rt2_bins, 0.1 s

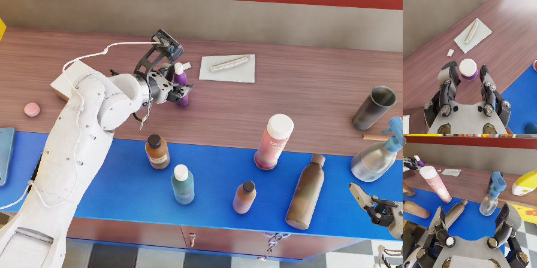R 460 -346 178, 93 27 -26, 27 -96 -1, 120. L 704 64 94, 63 -53 -57, -64 -77 0, 47. Camera 222 -26 781, 44 4 -90, 8 -100 0

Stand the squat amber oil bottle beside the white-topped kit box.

0 128 128 128 128 128 128 0 127 126 127 128 128 127 153
